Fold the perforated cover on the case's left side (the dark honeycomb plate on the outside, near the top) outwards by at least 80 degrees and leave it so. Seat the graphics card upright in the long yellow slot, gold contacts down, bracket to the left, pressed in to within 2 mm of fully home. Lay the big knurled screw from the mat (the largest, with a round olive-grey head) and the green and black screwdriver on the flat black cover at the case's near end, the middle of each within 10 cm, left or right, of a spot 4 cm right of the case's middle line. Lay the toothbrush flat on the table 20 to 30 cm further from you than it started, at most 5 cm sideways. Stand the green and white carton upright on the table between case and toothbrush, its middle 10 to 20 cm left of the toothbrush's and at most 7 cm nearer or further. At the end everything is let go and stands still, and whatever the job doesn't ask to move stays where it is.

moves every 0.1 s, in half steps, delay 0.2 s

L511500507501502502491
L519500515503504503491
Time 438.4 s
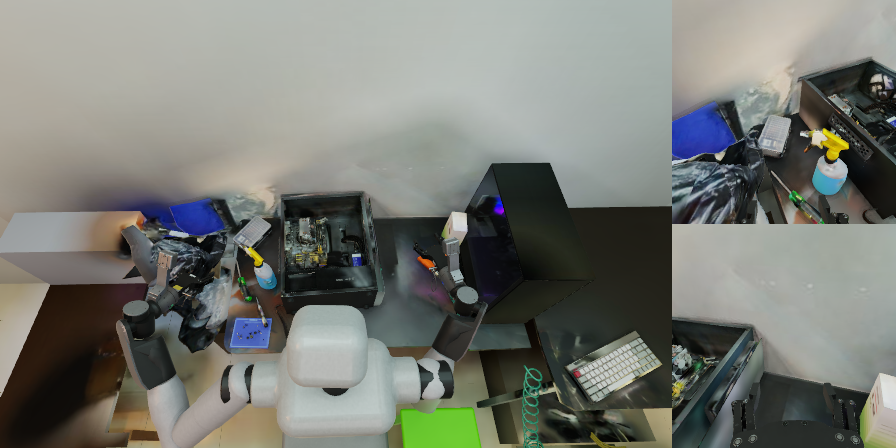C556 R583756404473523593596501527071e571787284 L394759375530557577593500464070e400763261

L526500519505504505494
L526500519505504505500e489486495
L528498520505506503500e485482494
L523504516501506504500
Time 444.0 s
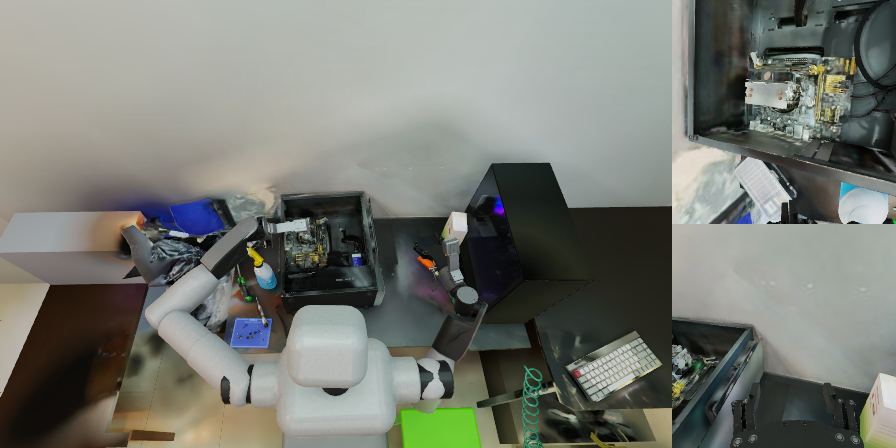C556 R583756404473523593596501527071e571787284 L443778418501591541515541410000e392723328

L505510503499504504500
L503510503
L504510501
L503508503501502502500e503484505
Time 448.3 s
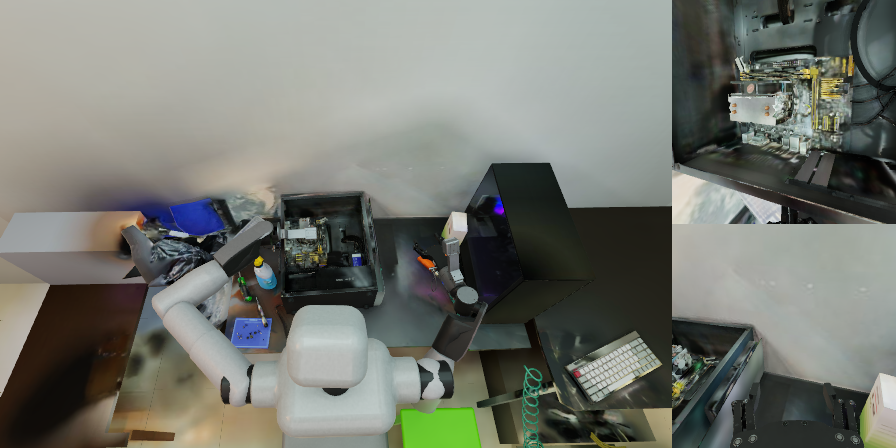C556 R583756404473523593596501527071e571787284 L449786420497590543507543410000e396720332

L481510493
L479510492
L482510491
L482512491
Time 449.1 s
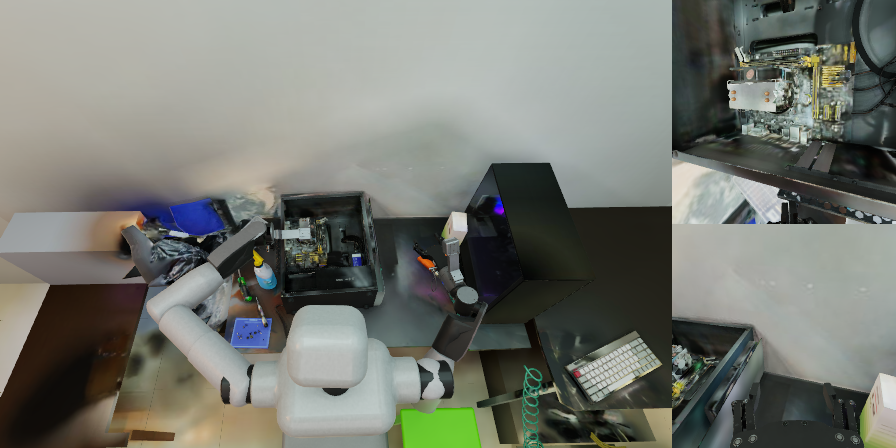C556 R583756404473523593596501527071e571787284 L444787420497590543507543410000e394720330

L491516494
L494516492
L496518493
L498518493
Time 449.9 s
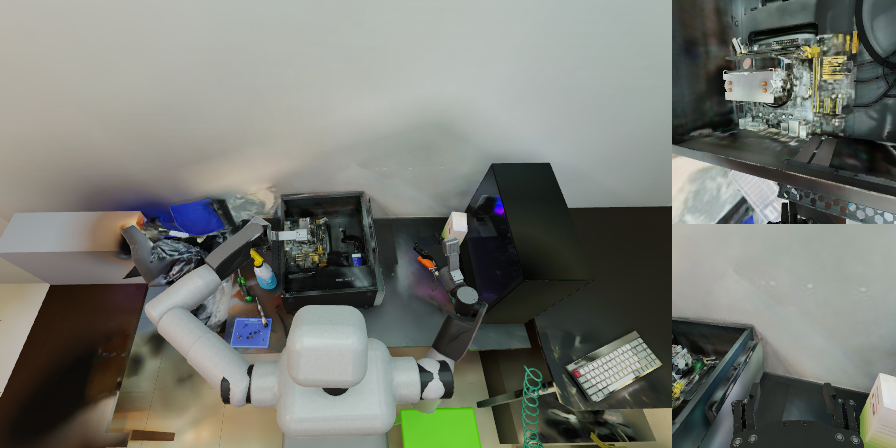C556 R583756404473523593596501527071e571787284 L440789420496590543508543410000e393721329

L506520491
L508518492
L508512494
L502504499
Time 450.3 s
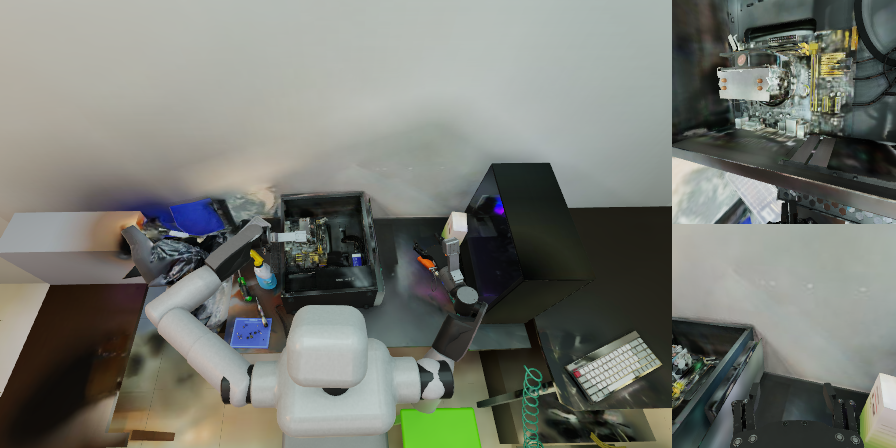C556 R583756404473523593596501527071e571787284 L441792419497591542507542409000e393722328

L502504499
hold
hold
hold
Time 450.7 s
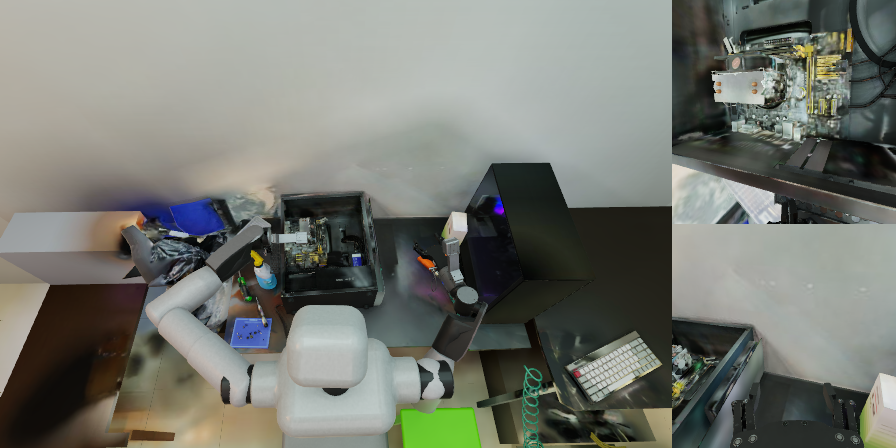C556 R583756404473523593596501527071e571787284 L441793419497591541507542409000e393721329

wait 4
L502454501498496501500
L501408502496494501500
L505394495494490492500
L506412477488484482500
L487422455493486473514
L467422444503490466507
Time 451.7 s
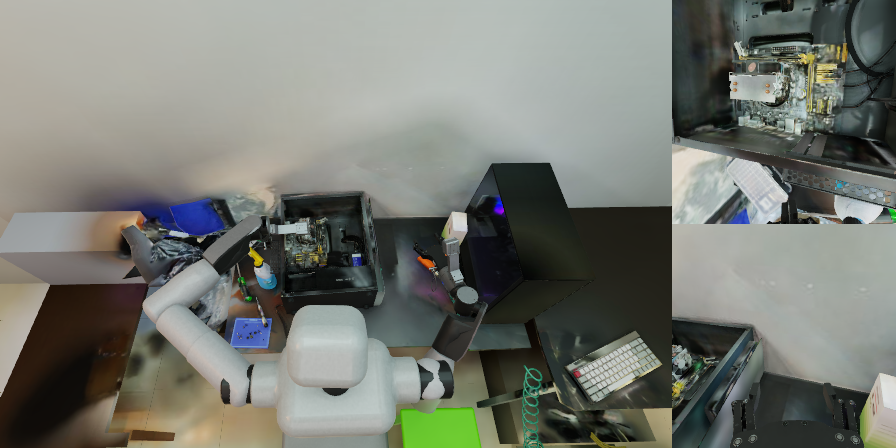C556 R583756404473523593596501527071e571787284 L442778415499594533516533407000e391716326

L452424433507494465507
L448424430511496466500
L451422429513496466507
L449424428513494466506
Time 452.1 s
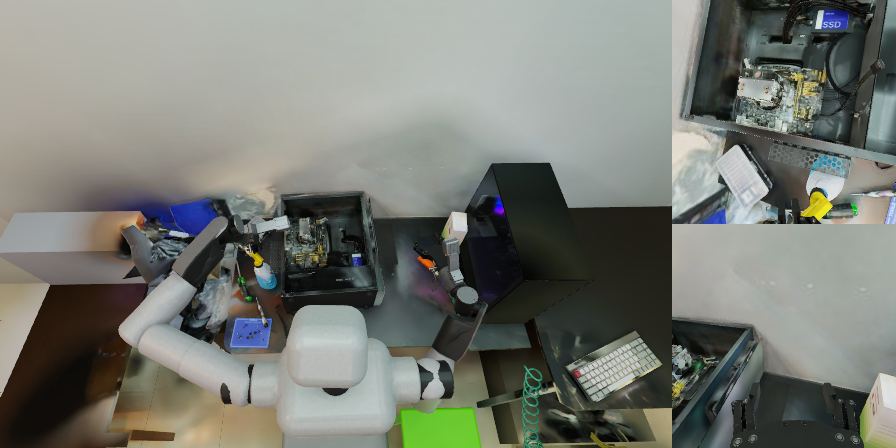C556 R583756404473523593596501527071e571787284 L436763402522591536527529408007e382715308

L451424427515496467509
L451426427517496467506
L456428424516494469508
L459428421516494469506
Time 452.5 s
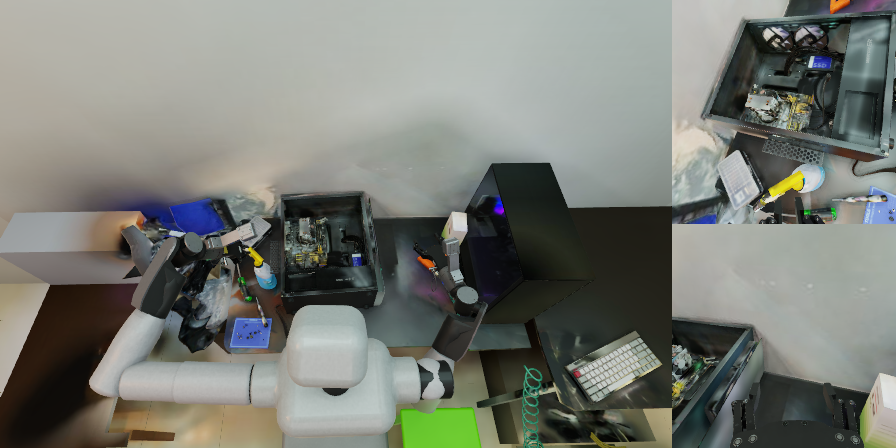C556 R583756404473523593596501527071e571787284 L428749387544579544536529412017e377714282

L473454454511496482500
L483486485
L501500498
hold
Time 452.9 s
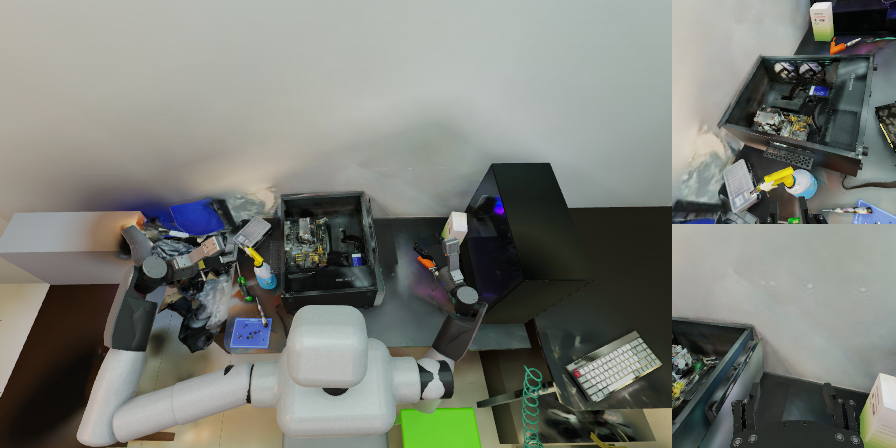C556 R583756404473523593596501527071e570787282 L423740377552569551543530415023e379714265

hold
R494518482508502486500
R488534466515504473500
R480554451516502471500
R479556447516502469500
R478558442515502469500e486464374
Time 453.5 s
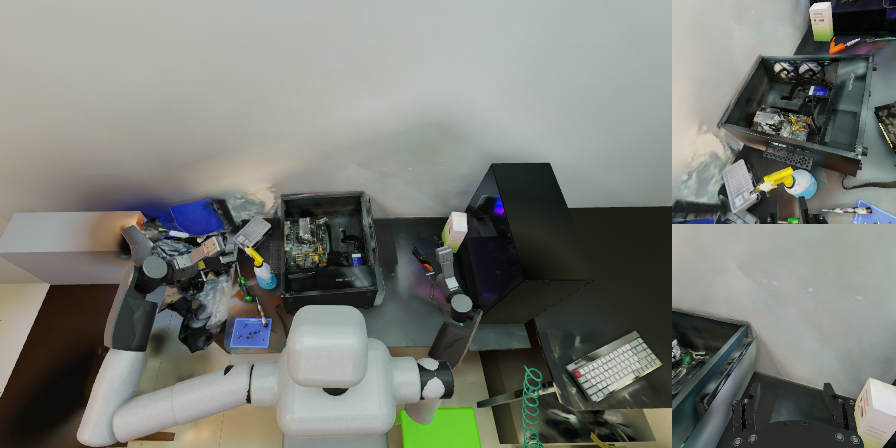C556 R581759400478516596595483525071e567785271 L423740377552569551543530415023e379714265

R474558441514500471500e504452375
R471562438511498468500
R473562439510496470500
R482544458507498483500e519456435
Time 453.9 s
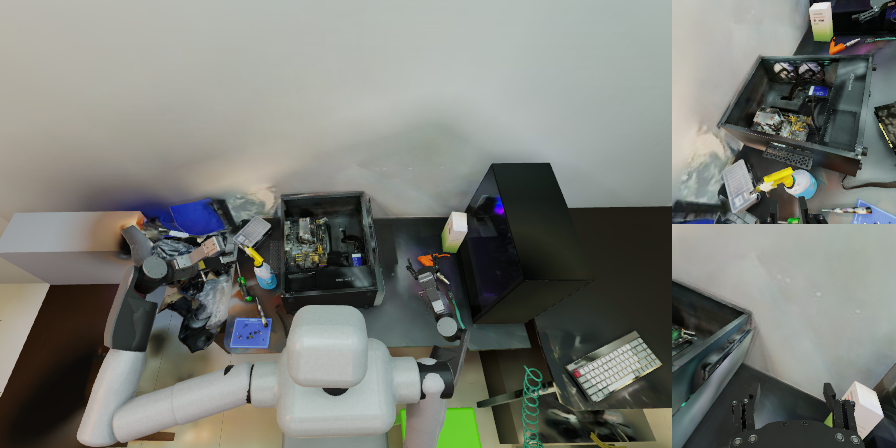C556 R577767389482508598588457520071e563779250 L423740377552569550543530415023e379714265

R485542457504498485500e535452439
R473544447509492475500
R479544453505494481500
R482542452505494483500e523458459
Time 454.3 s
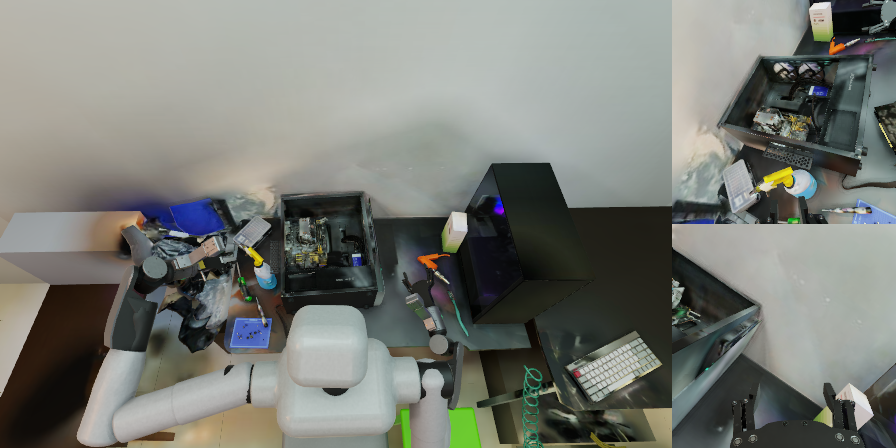C556 R572774380480503598579442518071e565770238 L423740377552569550543530415023e379714265

R477538446510492478500e532452459
R473544447505490481500
R475542446505488483500
R474538441508486479500e513466474
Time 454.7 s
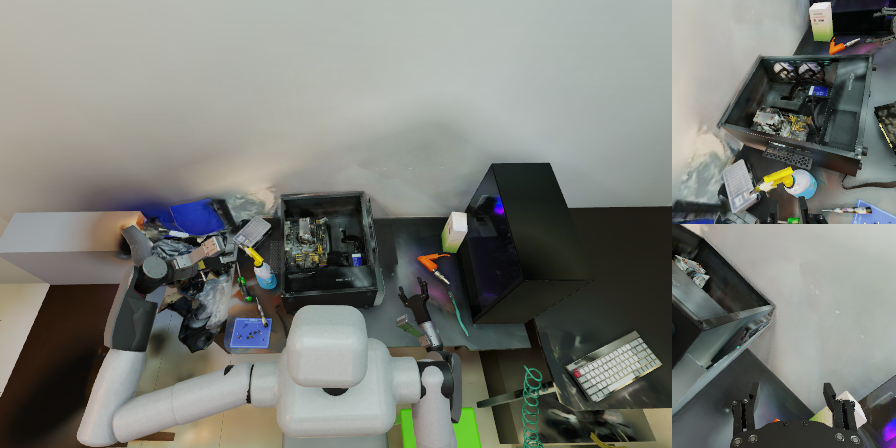C556 R568781370475500597569430518071e568763230 L423740377552569550543530415023e379714265

R479540445505488481500e518466478
R472538443503486482500
R470536440503484482500
R476534444502484484500e514474485
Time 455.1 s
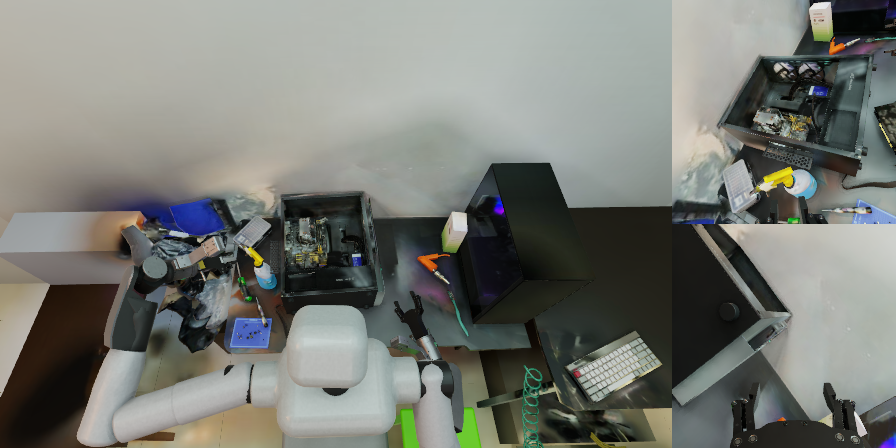C556 R561788358464498593555419520071e570757226 L423740377552569550543530415023e379714265

R477532446504482485500e528474489
R466534439502478484500
R473532447501482488500
R474530450501480488500e538478498
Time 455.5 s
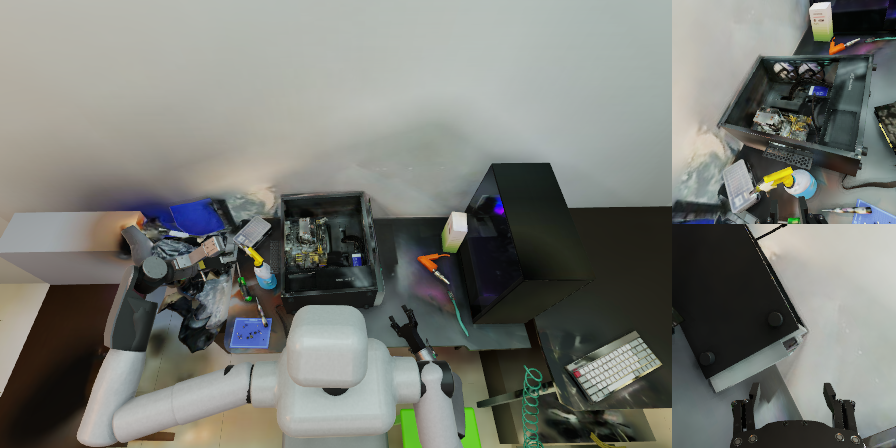C556 R556793348452500588543413523071e572753224 L423740377552569550543530415023e379714265

R471532445504476486500e554474500
R472530451501478488500
R471530453503478488500
R466532450506472487500e556486515
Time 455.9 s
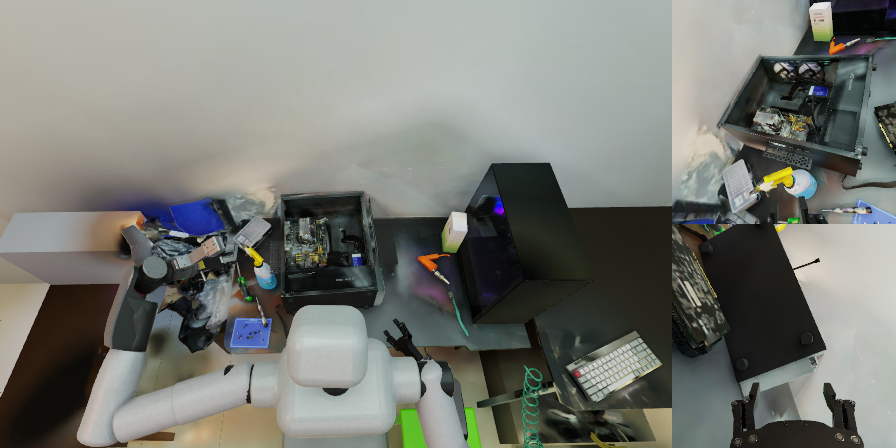C556 R550798338440503580531409527071e579749224 L423740377552569550543530415023e379714265

R477526463502480492500e562482516
R471530461505476491500
R463538453509468488500
R461544459513466489500
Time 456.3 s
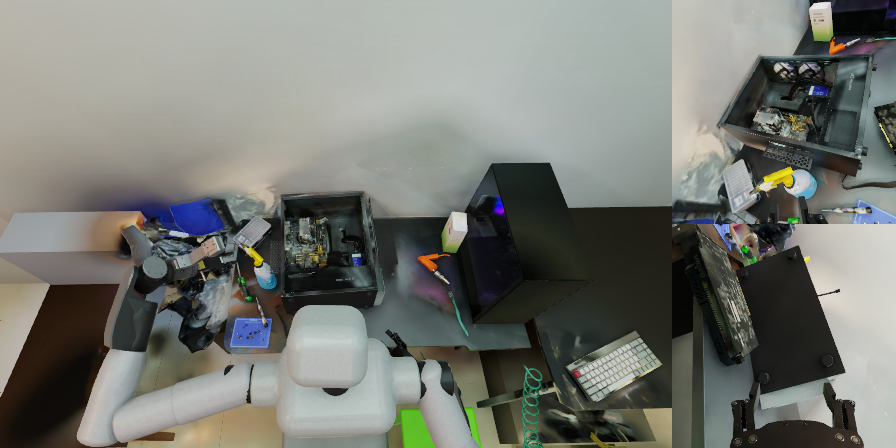C556 R544804329428505569519406527071e588748227 L423740377552569550543530415023e379714265

R463544467515468490500e555522550
R461544475519468493500e551530557
R459546477519466493500
R454546488520468495500
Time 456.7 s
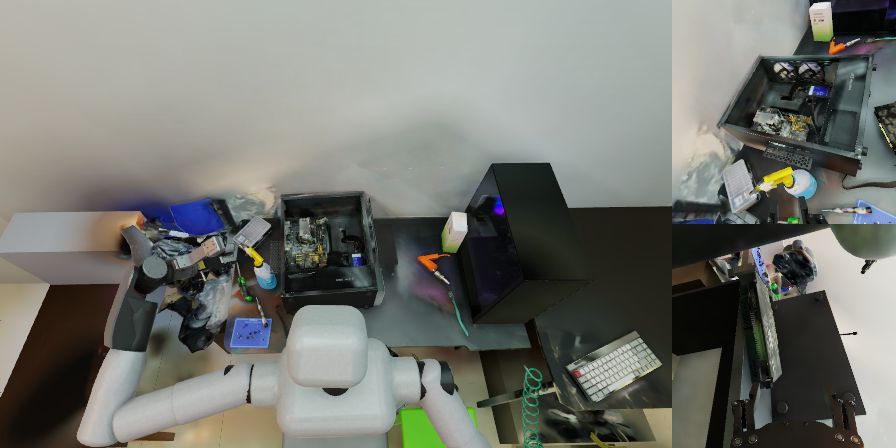C556 R536813321414504551507402519071e595752235 L423740377552569550543530415023e379714265

R453540496521470497500
R468526504515482498500
R472514511509490498500
R469510508506492500500e507516529
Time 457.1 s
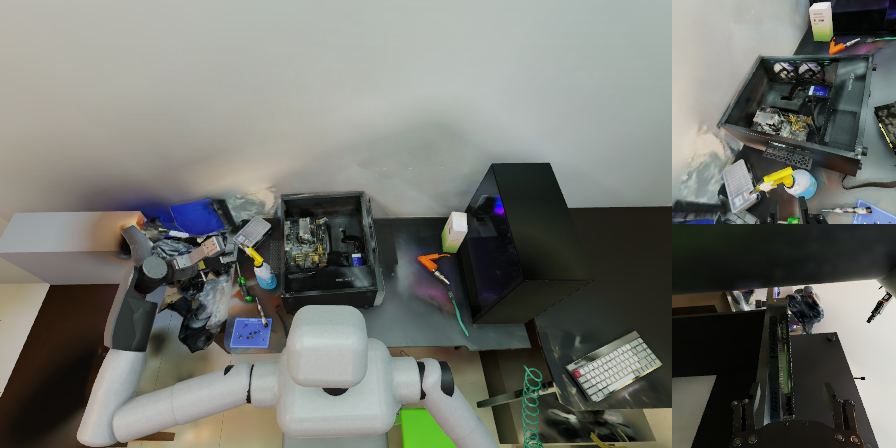C556 R527820319406502534501400507071e600760245 L423740377552569550543530415023e379714265

R469510508506494500500e507516529
R476510506504494499500
R480506505
R484504506502496501500
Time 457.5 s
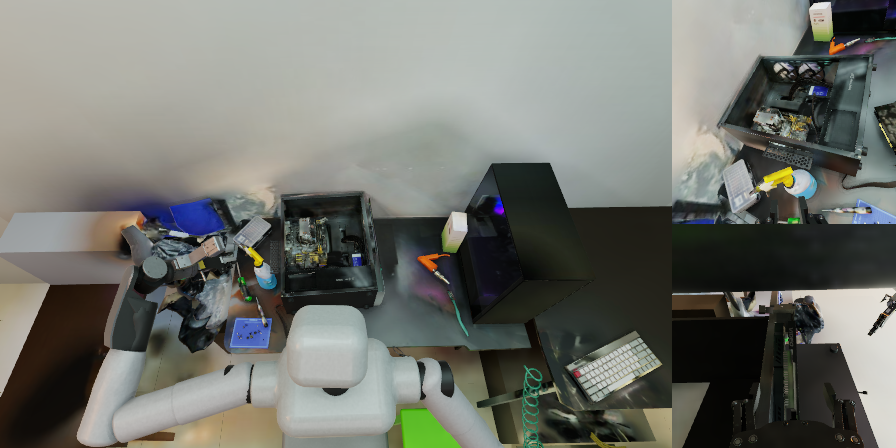C556 R522822320405501530500400504071e600763250 L423740377552569550543530415023e379714265

R484506504
R486504505504496501500
R487504503
R486504505502498499500
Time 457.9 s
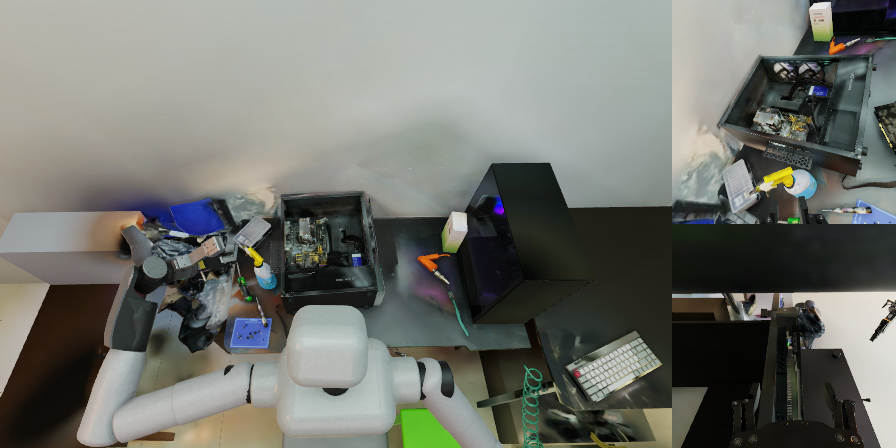C556 R519823321404500527500400502071e599765252 L423740377552569550543530415023e379714265

R491502504e509500513
R495500503e511498511
hold
hold
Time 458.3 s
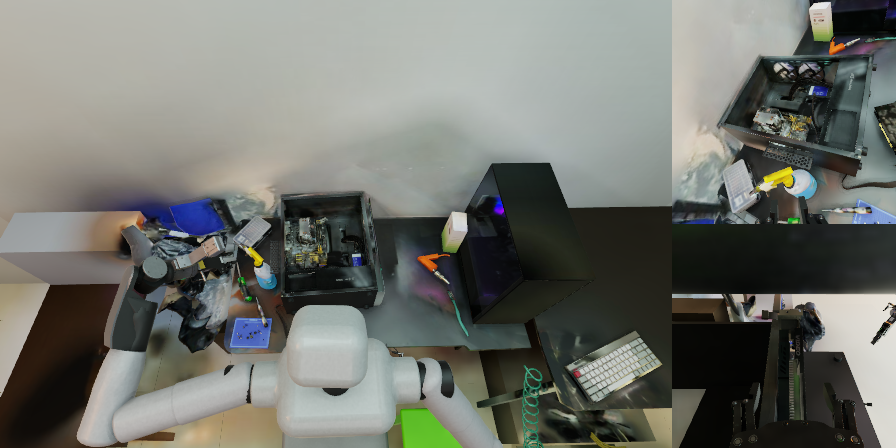C556 R517824321404500527500400501071e599766253 L423740377552569550543530415023e379714265

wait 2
R480500505
R462500511
R449494513
R448494515
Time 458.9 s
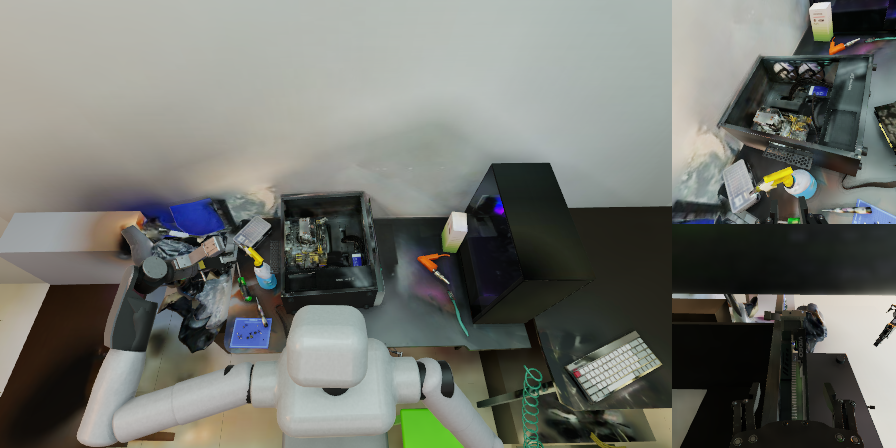C556 R514824322404501527499400502071e598767254 L423740377552569550543530415023e379714265

R448496515
R448496515
R469496508501500502460
R487494503501500502460
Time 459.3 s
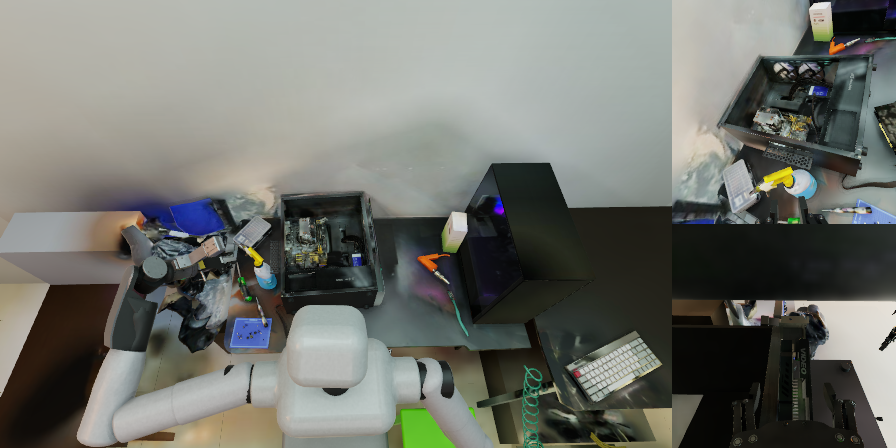C556 R504825325404501527499400501071e594770254 L423740377552569550543530415023e379714265

R498498501499500502460
R498498499499500502460
R500500500500500500465
R500500500500500500465
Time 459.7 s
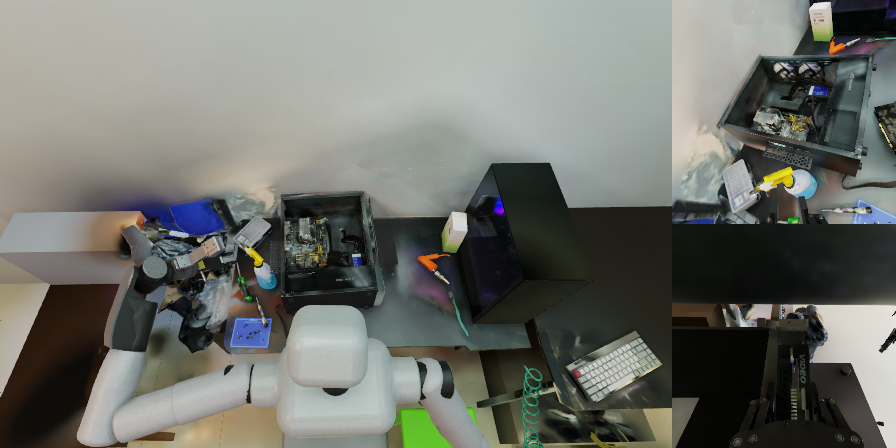C556 R503824325404500526500400501036e593772254 L423740377552569550543530415023e379714265

R500500500500500500465
R499480498
R499460498
R499444496e523474483
R499438496e525474484
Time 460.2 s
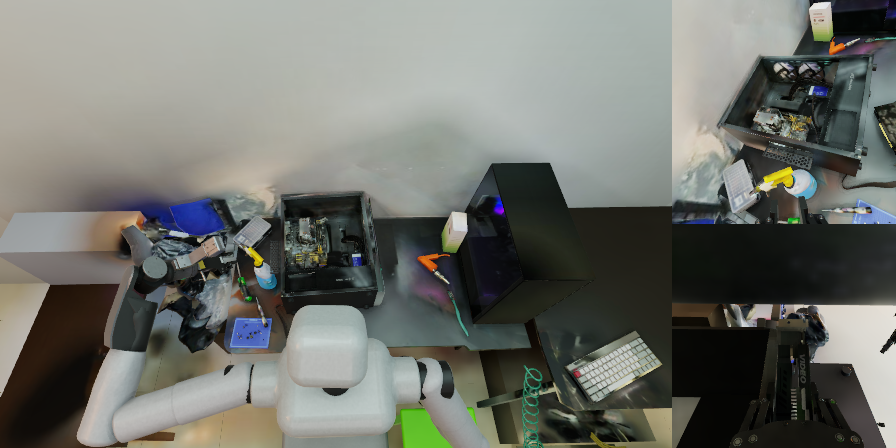C556 R503822325403502526498400502036e594770253 L423740377552569550543530415023e379714265

R500440494
R500440494
R499460498
R499480498
